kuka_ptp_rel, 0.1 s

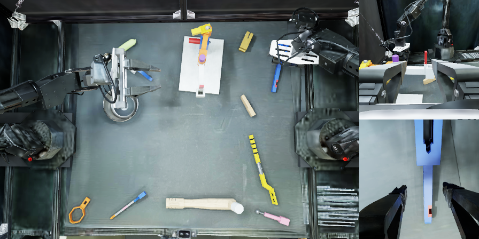R joints -60 -3 41 -1 47 43, 252 -323 51, 7 1 -100, -21 -98 -2, 40. L joints 40 -5 51 -132 59 153, 157 67 234, 0 -100 3, -100 0 -6, 35. Camera 1 -7 855, 8 2 -100, 0 -100 -2

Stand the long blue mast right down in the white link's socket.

R: PTP_REL {A1 -0.02, A2 0.60, A3 0.46, A4 -0.04, A5 -1.04, A6 0.03}
R: GRIP(41.0)
L: GRIP(34.3)
